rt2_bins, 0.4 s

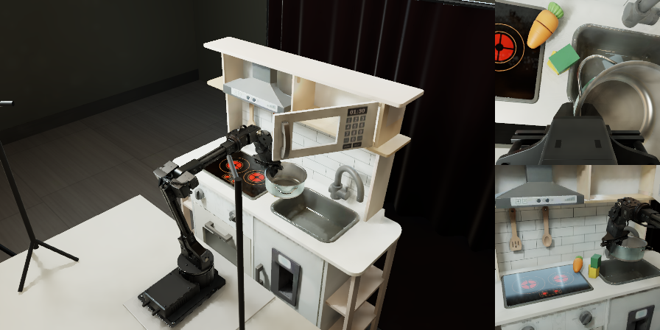R 286 -33 195, 36 -10 -93, 5 -99 12, 8. Camera -537 -680 870, 63 57 -53, 66 -75 -1

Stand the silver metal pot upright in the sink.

0 150 94 103 127 127 139 255
